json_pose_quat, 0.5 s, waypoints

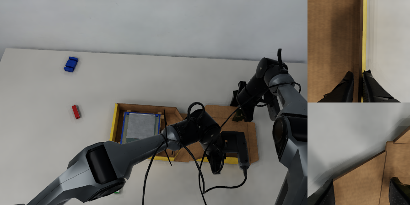R 407 -287 17, -11 17 -98, -99 -3 11, 49. L 242 -216 43, -5 -37 -93, -100 -1 5, 10. Camera 14 -31 821, 45 3 -89, 6 -100 0
{"right": {"position": [0.407, -0.287, 0.017], "rotation": [0.023, -0.709, 0.698, 0.101], "gripper": 0.049}, "left": {"position": [0.242, -0.216, 0.043], "rotation": [0.152, 0.702, -0.686, 0.116], "gripper": 0.010}}

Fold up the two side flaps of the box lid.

{"right": {"position": [0.409, -0.290, 0.024], "rotation": [0.045, -0.711, 0.696, 0.091], "gripper": 0.050}, "left": {"position": [0.242, -0.214, 0.036], "rotation": [0.154, 0.705, -0.682, 0.114], "gripper": 0.000}}
